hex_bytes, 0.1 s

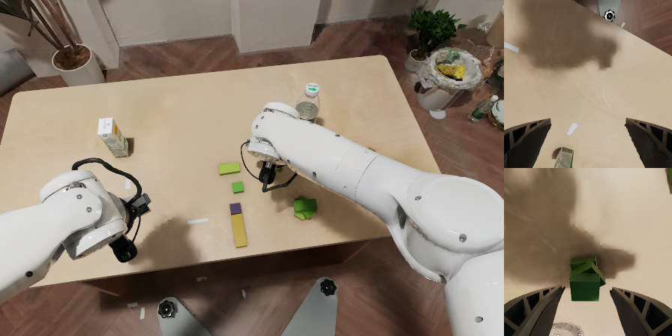R 72 724 423, 11 94 32, -94 -1 34, 43. L -269 640 224, -20 94 28, -82 0 -57, 70. Camera 772, 1 88 48, 100 -1 0

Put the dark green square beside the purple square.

8048018168008008007068008008008008008001E5
